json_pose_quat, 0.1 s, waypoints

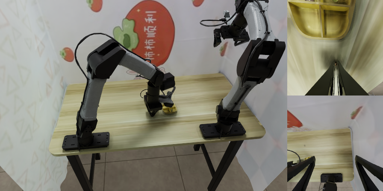R 268 -357 312, 46 0 -89, -1 -100 -1, 98. L 135 0 13, -1 2 -100, -99 -17 1, 8. Camera -529 105 724, 75 -7 -66, -10 -100 0
{"right": {"position": [0.268, -0.357, 0.312], "rotation": [0.001, -0.972, 0.007, -0.236], "gripper": 0.098}, "left": {"position": [0.135, 0.000, 0.013], "rotation": [0.002, -0.764, 0.645, 0.011], "gripper": 0.008}}

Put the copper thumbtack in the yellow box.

{"right": {"rotation": [0.001, -0.972, 0.007, -0.237]}, "left": {"position": [0.139, -0.008, 0.044], "rotation": [-0.012, -0.765, 0.643, -0.031], "gripper": 0.000}}
